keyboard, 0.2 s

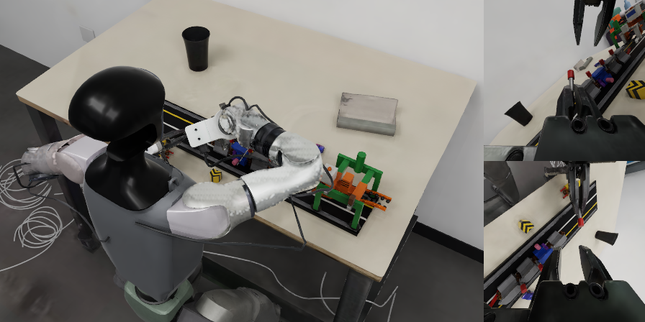R -59 784 823, -33 74 58, -34 -67 66, 25. L -139 825 858, 90 -14 42, 42 60 -69, 7. Camera 923, 0 73 68, 100 0 0

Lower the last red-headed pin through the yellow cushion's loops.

L> d12 r2 s5 i2 e2 x7
